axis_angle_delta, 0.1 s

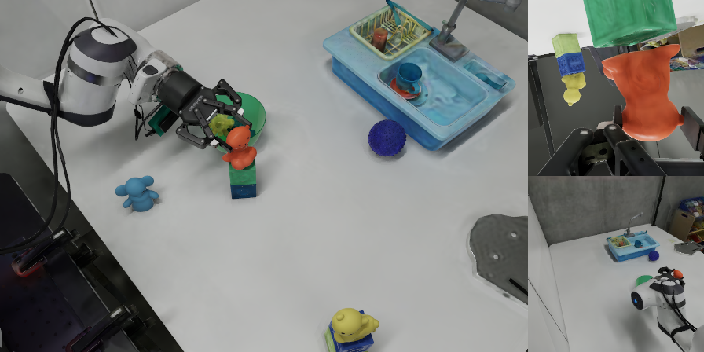R 560 17 181, 20 -95 -24, 96 15 23, 57. Camera 251 -391 826, 37 40 -84, 74 -68 0

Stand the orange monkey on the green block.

position: 0.4 -0.1 -0.9; rotation: -0.95 0.32 0.03 0.7; gripper: 1.8
